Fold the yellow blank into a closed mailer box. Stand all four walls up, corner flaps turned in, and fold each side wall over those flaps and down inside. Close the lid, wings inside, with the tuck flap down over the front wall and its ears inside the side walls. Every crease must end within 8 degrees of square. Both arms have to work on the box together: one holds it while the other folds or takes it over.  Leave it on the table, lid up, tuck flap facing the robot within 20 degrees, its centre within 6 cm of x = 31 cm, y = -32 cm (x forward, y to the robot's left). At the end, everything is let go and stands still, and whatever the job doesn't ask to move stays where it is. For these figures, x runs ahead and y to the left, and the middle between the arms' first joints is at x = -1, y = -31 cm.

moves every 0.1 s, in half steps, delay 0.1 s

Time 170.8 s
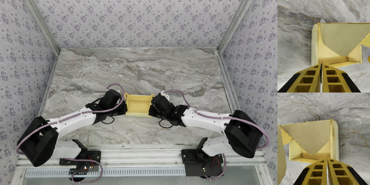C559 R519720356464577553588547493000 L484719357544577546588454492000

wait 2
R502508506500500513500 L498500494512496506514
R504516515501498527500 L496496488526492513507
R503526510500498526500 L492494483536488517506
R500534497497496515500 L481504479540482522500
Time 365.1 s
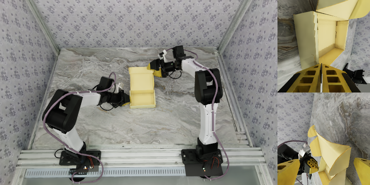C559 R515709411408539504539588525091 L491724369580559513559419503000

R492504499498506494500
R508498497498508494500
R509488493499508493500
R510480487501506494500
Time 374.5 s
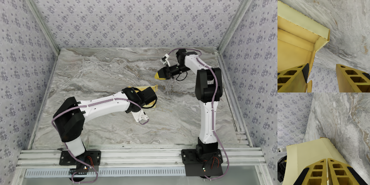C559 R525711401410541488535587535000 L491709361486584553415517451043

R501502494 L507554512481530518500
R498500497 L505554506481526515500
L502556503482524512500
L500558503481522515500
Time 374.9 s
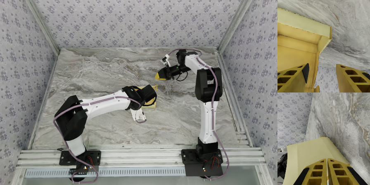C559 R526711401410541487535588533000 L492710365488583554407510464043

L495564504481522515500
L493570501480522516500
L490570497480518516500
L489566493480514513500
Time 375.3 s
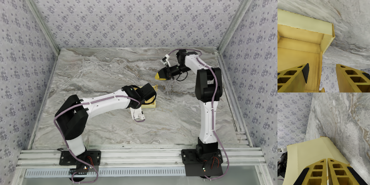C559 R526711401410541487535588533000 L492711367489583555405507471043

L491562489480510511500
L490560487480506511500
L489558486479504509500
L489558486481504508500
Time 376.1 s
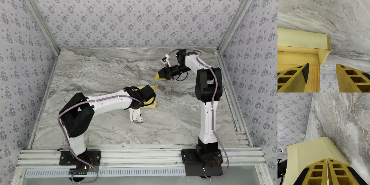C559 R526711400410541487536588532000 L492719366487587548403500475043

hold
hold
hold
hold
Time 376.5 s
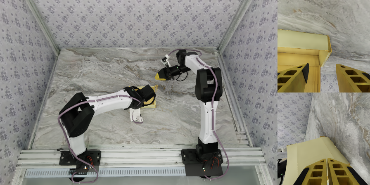C559 R526711400410541487536588532000 L492719366488587547403500476043

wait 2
L494506505
L490514510
L488532520
L492544529
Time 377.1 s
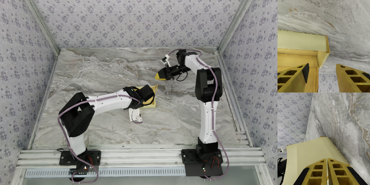C559 R526711401410541487536588532000 L490721366487587547403499475043

L498548530
L504544528
L509524518
L512510511503502495500
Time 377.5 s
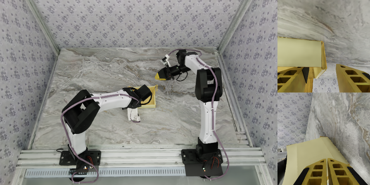C559 R526711401410541487536588532000 L488728371486587547403498474043

L511502507
L508502504
L506500501502502499489
L504502499500502500489
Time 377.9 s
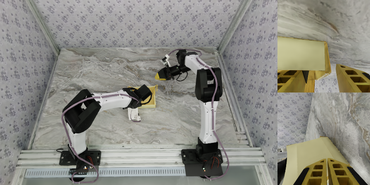C559 R526711401410541487536588532000 L489729371487587548403499475041

L503502500500502500494
hold
hold
hold
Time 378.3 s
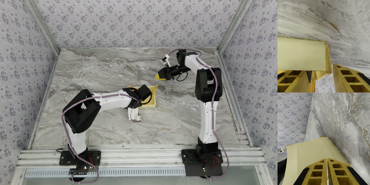C559 R526711401410541487536588532000 L489729371487587548403499475033

L500502497500500500489
L502502499500500500489
L502500499500500500494
hold
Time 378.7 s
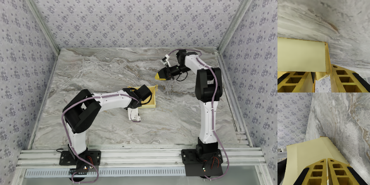C559 R526711401410541487536588532000 L489729371487587548403499475022

hold
hold
L500498500500500500495
L501498502500498500495
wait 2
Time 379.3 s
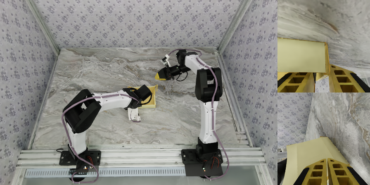C559 R526711401410541487536588532000 L489729371487587548403499475018

L502496503
L502494503
L502494503502500499495
L502494503502500499495
L502494503
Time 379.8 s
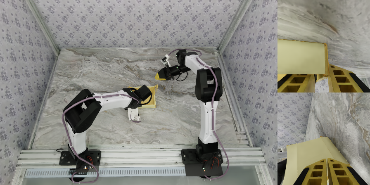C559 R526711401410541487536588532000 L489729371487587548403499475013

L502496503
L502496503
L504496502
L502496503
L501496502
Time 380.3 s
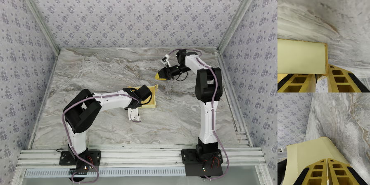C559 R526711401410541487536588533000 L489729371487587548403499475013

hold
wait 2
L501498502500500500486
L501498502500500500486
L500498500500500500494
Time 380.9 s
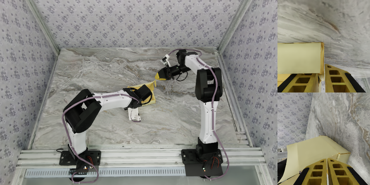C559 R526711401410541487536588533000 L489729372487587548403499475006

L500498500500500500494
L500500500500500500494
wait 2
L500500500500500500519
L500500500500500500519
L500500500500500500515
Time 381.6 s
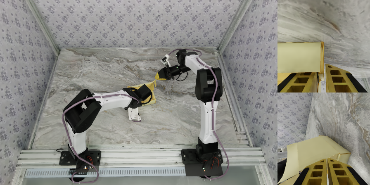C559 R526711401410541487536588533000 L489729372487587548403499475016

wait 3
L502492496
L501486492
L504460479
L506438462
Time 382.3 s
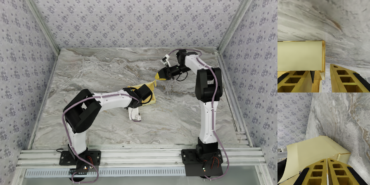C559 R526711401410541487536588533000 L490728372487587548403500475024

L507426454502486493500
L504422453504472486500
L497434454505460481505
L494444454505454481505
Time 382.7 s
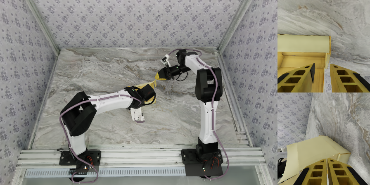C559 R526711401410541487536588533000 L493720367490587548405505470025

L497454448505452481505
L502454448507450479500
L505458448508450478500
L506460449511448478500
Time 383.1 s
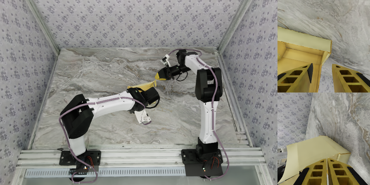C559 R526711401410541487536588533000 L497715360489588546414515451030

L497468464516420462500
L489474480519390447500
L481480495522368434500
L482480499524356427500
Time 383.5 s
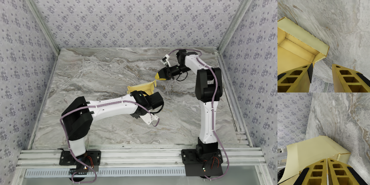C559 R526711401410541487536588533000 L499713354489588546450535421030

L486480501526352423500
L487480503526348420500
L490480503528348419500
L490480503528346419500
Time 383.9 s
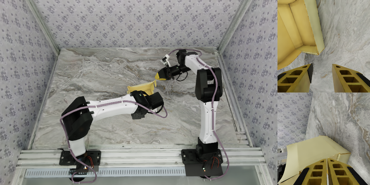C559 R526711401410541487536588533000 L498713354488588546526548416030

L490480503528346419500
L488480504528346419500
L488482504528346419500
L488482504528346419500
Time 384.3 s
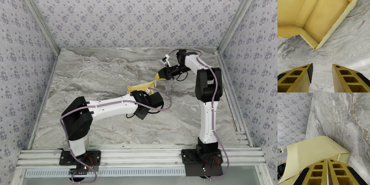C559 R526711401410541487536588533000 L498713354488588546583535456030

L511486507536386439500
L533490512546426461500
L552494517552458482500
L563508521556472494500
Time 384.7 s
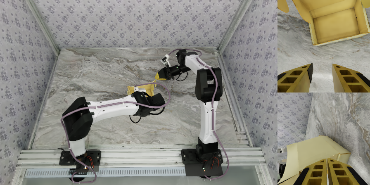C559 R526711401410541487536588533000 L503712353487584553599509510030

L558510528556478499500
L548504531553482499500
L539494530548484500500
L521488524538488500500
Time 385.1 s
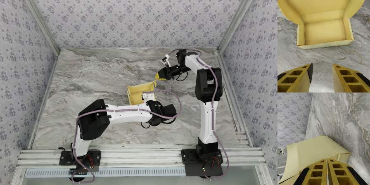C559 R526711401410541487536588533000 L512715355483572568598505519030

L518490519532492502500
L512492516529494505500
L516496513528494506500
L514500512525496506500
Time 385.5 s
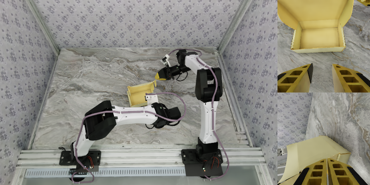C559 R526711401410541487536588533000 L516715357482565574597502522030

L510500510523496507500
L509498508525496509500
L512498508525496509500
L504500505520496509500
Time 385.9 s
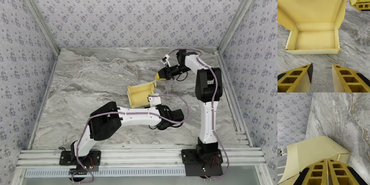C559 R526711401410541487536588533000 L519715358481560578597499524030

L494498505516498510500
L487496503512498511500
L487496503512500511500
L487496503510500513500
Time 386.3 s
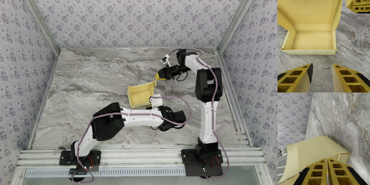C559 R526711401410541487536588533000 L521716358481558579597497525030

L487498503510500513500
L488500502509500511500
L492502499505500509500
L493504498502500506500
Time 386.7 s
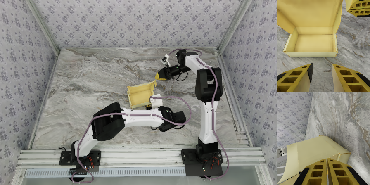C559 R526711401410541487536588533000 L520715359479554581597499525030

L494504499
hold
hold
L497504500
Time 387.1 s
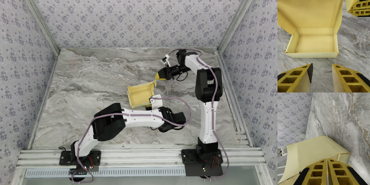C559 R526711401410541487536588533000 L519715359478553582597500525030

L499504498
L497504500
L497504500
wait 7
L512496528512502503500
L522490557523504507500
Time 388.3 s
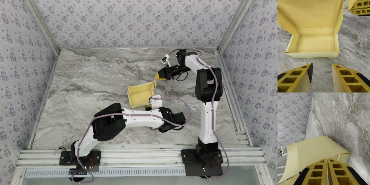C559 R526711401410541487536588533000 L519715359478553582597501525030

L524490555525504506500
L524484575533506507500
L528476590539506505500
L523476577534506504500
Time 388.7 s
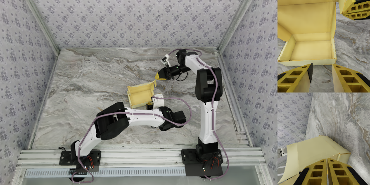C559 R526711401410541487536588533000 L521716365478544587597504523030

L516482582538504506500
L513486587541506506500
L512486573535504503500
L511480575528502496500
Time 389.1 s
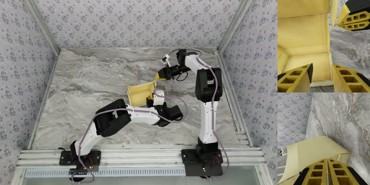C559 R526711401410541487536588533000 L521718376479530593598508519030

L513474574521500491500
L509476567515500490500
L504484560511500491500
L504490540508500494500
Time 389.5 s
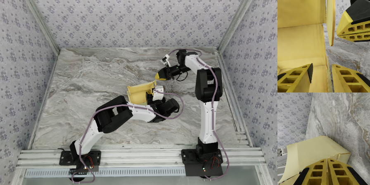C559 R526711401410541487536588533000 L521717385479522595598507520030

L509492524505502493500
L511492514504502492500
L512494511504502492500
L510494510504502492493
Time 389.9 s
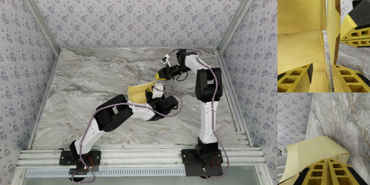C559 R526711401410541487536588533000 L520717388479521595598508520030

L509494511504502492493
L509494511504502492500
L506494508502502493500
L505498506
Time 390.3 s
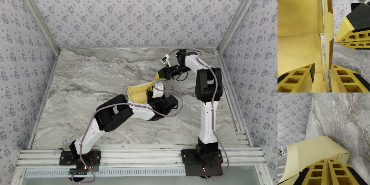C559 R526711401410541487536588533000 L521716389479520596598505520024

L502500503
L503502500499502498490
L503502500497502500490
L502502499497500500495
